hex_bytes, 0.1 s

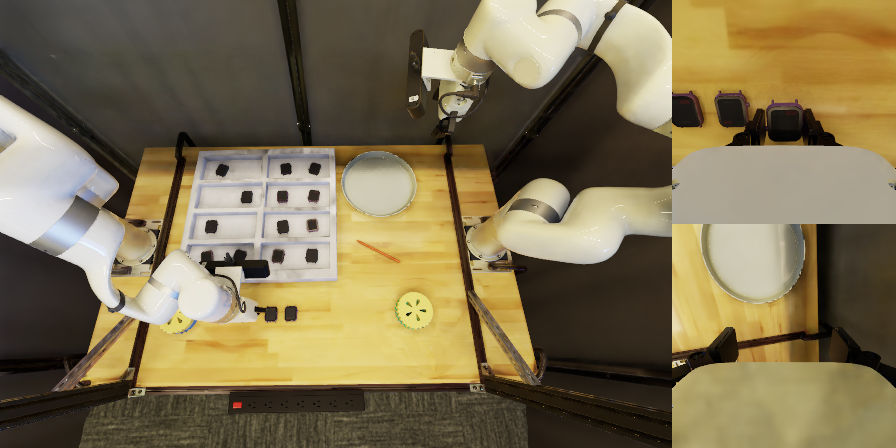R 245 563 504, -1 98 18, 10 -18 98, 89. L -248 844 75, 1 100 -1, -100 1 -2, 38. Camera 886, 0 93 37, 100 0 0

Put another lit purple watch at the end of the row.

8008008008008008000008017FD835800800800B2F
